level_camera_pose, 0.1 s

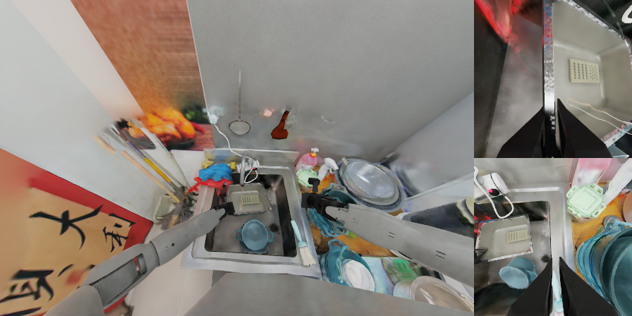R 348 664 264, 4 84 54, 100 1 -9, 11. L -42 933 300, 29 86 42, 91 -38 15, 14. Base. Camera 1092, 0 79 62, 100 0 0
R587666316504584554600501491011 L489733325529586542591462515014 B500500500

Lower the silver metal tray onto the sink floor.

R583670317503584553600500493009 L489739326527584546593465510000
